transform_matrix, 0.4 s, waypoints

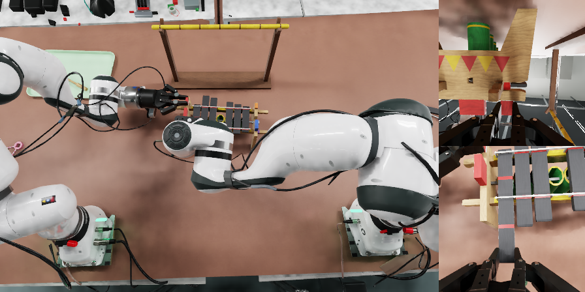R 242 122 135, 25 0 -97, -11 -99 -3, 27. L 445 150 149, -10 -99 0, 99 -10 0, 20. Camera -90 16 1039, 36 1 -93, -3 -100 -2
right matrix: 0.963 -0.110 0.246 0.242 -0.115 -0.993 0.004 0.122 0.244 -0.032 -0.969 0.135; gripper: 0.027
left matrix: -0.004 0.995 -0.100 0.445 0.003 -0.100 -0.995 0.150 -1.000 -0.005 -0.002 0.149; gripper: 0.020

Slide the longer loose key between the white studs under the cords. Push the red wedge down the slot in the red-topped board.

right matrix: 0.964 -0.105 0.245 0.238 -0.110 -0.994 0.007 0.122 0.243 -0.034 -0.970 0.135; gripper: 0.000
left matrix: -0.004 0.995 -0.100 0.445 0.003 -0.100 -0.995 0.150 -1.000 -0.004 -0.002 0.150; gripper: 0.000
